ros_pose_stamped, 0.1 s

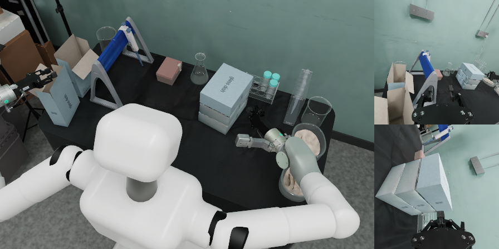R 553 -130 181, 62 77 -15, 29 -4 96, 0. L 284 535 353, 93 -35 -14, -30 -91 28, 38. Camera -250 -233 1255, 50 23 -83, 42 -91 0
right_pose: {position: {x: 0.5535, y: -0.1297, z: 0.1813}, orientation: {x: 0.340, y: 0.679, z: 0.636, w: 0.137}}
right_gripper: {position: 0.0000}
left_pose: {position: {x: 0.2844, y: 0.5352, z: 0.3527}, orientation: {x: 0.754, y: -0.028, z: 0.622, w: 0.209}}
left_gripper: {position: 0.0380}

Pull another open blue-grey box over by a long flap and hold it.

right_pose: {position: {x: 0.5535, y: -0.1298, z: 0.1813}, orientation: {x: 0.339, y: 0.679, z: 0.636, w: 0.137}}
left_pose: {position: {x: 0.2695, y: 0.5651, z: 0.3539}, orientation: {x: 0.765, y: 0.019, z: 0.605, w: 0.218}}
left_gripper: {position: 0.0382}
